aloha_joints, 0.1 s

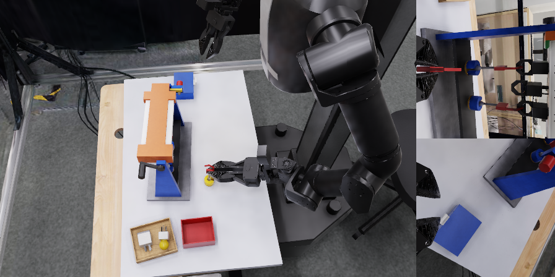R joints 9 -102 50 -141 -67 7 -23, 224 -265 193, 41 29 -87, 58 -82 0, 25. L joints 25 29 -41 -73 11 -45 26, 248 153 81, 94 -25 -25, -26 -97 -1, 7. Camera 312 724 1192, -5 -53 -85, -99 10 0
[0.443, 0.503, -0.714, -1.270, 0.189, -0.784, 0.452, 0.08, 0.157, -1.784, 0.879, -2.462, -1.165, 0.117, -0.399, 0.27]

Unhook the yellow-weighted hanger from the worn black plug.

[0.437, 0.495, -0.717, -1.261, 0.195, -0.788, 0.446, 0.22, 0.157, -1.784, 0.879, -2.462, -1.165, 0.117, -0.399, 0.28]
